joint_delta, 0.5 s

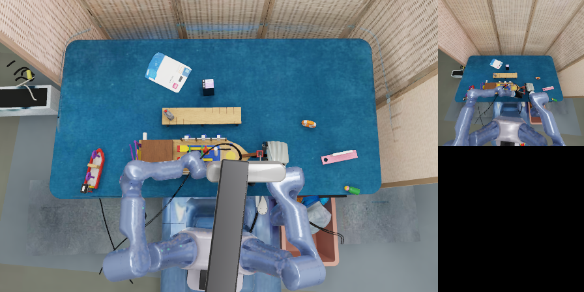R joints 88 -103 -35 -117 6 100 7, 370 -162 76, -4 50 -87, 99 12 2, 11, tips -31 88 127, -29 123 128, -28 83 92, -42 84 79, -72 98 93. L joints -77 -106 -34 -76 81 -26 214, 309 -143 125, 32 -92 24, 2 -25 -97, 13, tips 16 86 121, 13 122 122, 15 85 84, 29 85 71, 58 99 87. Camera 167 9 1422, 17 1 -99, 6 -100 0

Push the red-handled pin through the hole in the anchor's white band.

R500500500500500500500489t500500500i500500500l500500500 L508489470540465469559487t500500500i500500500
